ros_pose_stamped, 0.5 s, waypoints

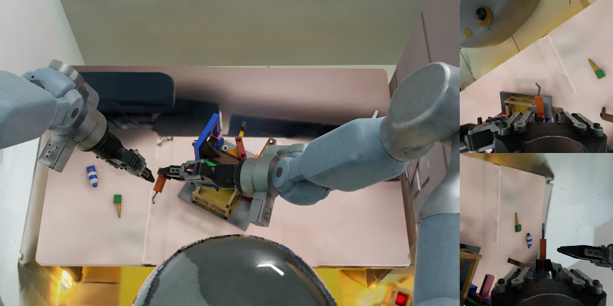R 490 82 135, 33 84 -43, -2 46 89, 23. L 476 119 158, -11 -40 -91, 57 72 -39, 25. Camera 5 8 1215, 43 -5 -90, -11 -99 0
right_pose: {position: {x: 0.4903, y: 0.0817, z: 0.1350}, orientation: {x: 0.079, y: 0.841, z: 0.514, w: 0.148}}
right_gripper: {position: 0.0235}
left_pose: {position: {x: 0.4757, y: 0.1191, z: 0.1577}, orientation: {x: 0.305, y: 0.928, z: -0.214, w: 0.011}}
left_gripper: {position: 0.0248}

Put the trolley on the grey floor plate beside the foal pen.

right_pose: {position: {x: 0.4493, y: 0.0556, z: 0.0873}, orientation: {x: 0.245, y: 0.915, z: 0.317, w: 0.048}}
right_gripper: {position: 0.0000}
left_pose: {position: {x: 0.5194, y: 0.1411, z: 0.1315}, orientation: {x: 0.561, y: 0.808, z: -0.178, w: 0.023}}
left_gripper: {position: 0.0260}
